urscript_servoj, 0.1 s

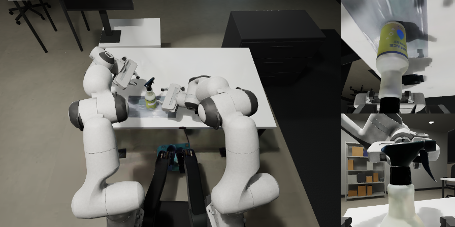R joints 12 40 2 -108 117 107 -108, 627 58 160, 32 95 -1, 95 -32 0, 77. L joints 6 49 5 -67 -49 87 -7, 696 203 221, -22 -76 -61, 96 -30 2, 43. Camera -161 41 1122, 56 -3 -83, -5 -100 1
servoj([0.2046, 0.7056, 0.0294, -1.8880, 2.0445, 1.8689, -1.8816]) # right
rq_move(3) # right
servoj([0.0997, 0.8489, 0.0834, -1.1754, -0.8570, 1.5153, -0.1215]) # left
rq_move(116) # left

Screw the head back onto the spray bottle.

servoj([0.2054, 0.7133, 0.0297, -1.8783, 2.0453, 1.8689, -1.8810]) # right
rq_move(1) # right
rq_move(117) # left
